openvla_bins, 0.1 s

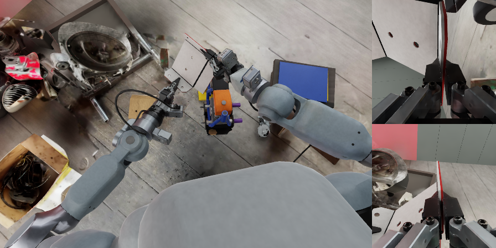R 54 -238 832, -64 -62 45, 70 -72 0, 4. L -27 -157 924, 45 -77 45, -5 49 87, 4. Camera 1203, 0 -24 -97

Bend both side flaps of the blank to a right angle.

127 129 128 139 136 122 0 128 128 127 121 118 129 0
